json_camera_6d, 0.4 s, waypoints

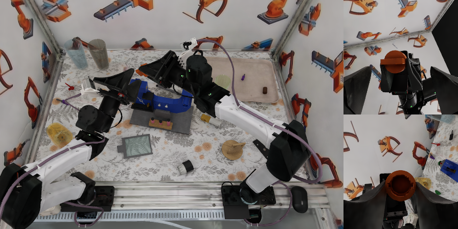R -82 -145 780, -79 -50 35, 28 21 93, 42. L -126 -120 770, 35 -92 18, -11 -23 -97, 93. Camera 954, 2 -49 -87
{"right": {"position": [-0.082, -0.145, 0.780], "rotation": [0.543, -0.839, 0.027, 0.284, 0.214, 0.935], "gripper": 0.042}, "left": {"position": [-0.126, -0.120, 0.770], "rotation": [-0.931, -0.315, 0.184, -0.114, -0.229, -0.967], "gripper": 0.093}}

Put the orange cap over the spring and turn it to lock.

{"right": {"position": [-0.083, -0.156, 0.769], "rotation": [0.578, -0.816, 0.023, 0.227, 0.188, 0.956], "gripper": 0.000}, "left": {"position": [-0.120, -0.119, 0.767], "rotation": [-0.929, -0.256, 0.267, -0.224, -0.186, -0.957], "gripper": 0.094}}
